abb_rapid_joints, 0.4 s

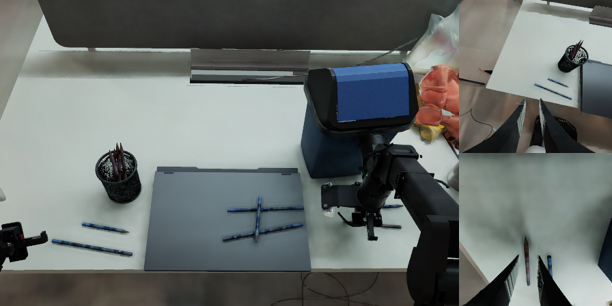R joints -1 122 94 -59 2 -86, 414 -306 28, 1 -4 -100, 100 -6 2, 27. L joints 13 51 53 -48 0 0, 253 373 203, 66 16 -73, 26 -97 2, 24. Camera -4 -2 856, 57 0 -82, 5 -100 3
T_ROB_R: MoveAbsJ [-1.2,122.2,93.9,-59.0,1.9,-86.3], vmax, fine, tool0;
T_ROB_R: g_MoveTo 27.1;
T_ROB_L: MoveAbsJ [13.4,50.6,52.9,-48.2,0.2,0.1], vmax, fine, tool0;
T_ROB_L: g_MoveTo 23.7;

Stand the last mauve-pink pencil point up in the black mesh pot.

T_ROB_R: MoveAbsJ [-1.2,122.3,94.0,-60.6,2.0,-86.7], vmax, fine, tool0;
T_ROB_R: g_MoveTo 27.5;
T_ROB_L: g_MoveTo 24.4;
